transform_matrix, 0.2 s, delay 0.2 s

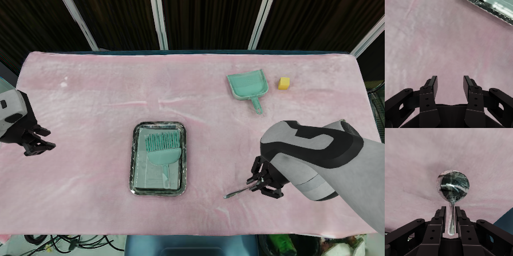R 350 -182 62, -17 45 -88, -92 -39 -2, 13. L 439 423 173, 12 -18 -98, -85 -53 -1, 39. Camera 204 -6 833, 39 2 -92, 3 -100 -1
right matrix: 0.353 -0.920 -0.170 0.350 -0.804 -0.391 0.448 -0.182 -0.479 -0.022 -0.878 0.062; gripper: 0.013
left matrix: 0.515 -0.848 0.121 0.439 -0.828 -0.529 -0.185 0.423 0.221 -0.005 -0.975 0.173; gripper: 0.039

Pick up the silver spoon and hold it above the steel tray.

right matrix: 0.383 -0.902 -0.201 0.361 -0.796 -0.432 0.424 -0.119 -0.469 -0.003 -0.883 0.099; gripper: 0.000
